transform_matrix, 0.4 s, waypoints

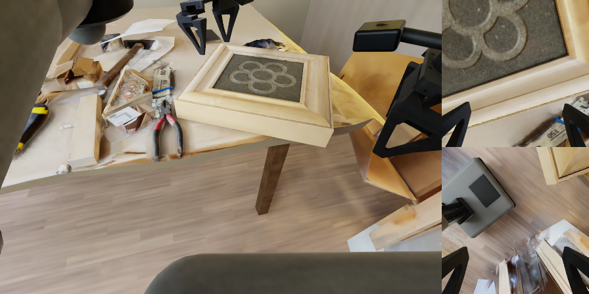R 284 -172 122, 13 17 -98, 79 -61 0, 89. L 591 72 121, -13 -16 -98, -79 62 0, 89. Base. Camera 65 60 321, 69 0 -72, -1 -100 0
right matrix: 0.599 0.791 0.128 0.284 0.772 -0.612 0.171 -0.172 0.213 -0.003 -0.977 0.122; gripper: 0.089
left matrix: -0.606 -0.785 -0.127 0.591 -0.769 0.619 -0.158 0.072 0.203 0.002 -0.979 0.121; gripper: 0.089
base: 0.000 0.000 0.000

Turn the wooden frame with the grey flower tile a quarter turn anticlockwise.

right matrix: 0.598 0.791 0.129 0.284 0.773 -0.612 0.170 -0.172 0.213 -0.002 -0.977 0.122; gripper: 0.090
base: 0.015 0.012 -0.022
